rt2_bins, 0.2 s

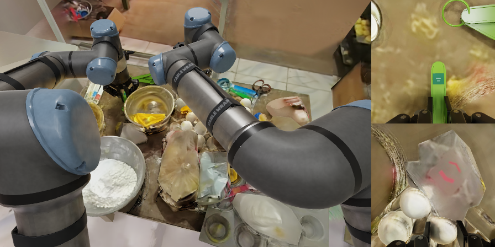R 765 16 57, 0 0 -100, 64 -77 0, 35. L 753 287 15, 0 0 -100, 25 -97 0, 17. Camera 158 2 741, 56 4 -83, 8 -100 0

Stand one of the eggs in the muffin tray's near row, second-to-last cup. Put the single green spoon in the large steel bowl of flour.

0 128 128 137 128 128 128 255 128 128 137 128 128 128 254
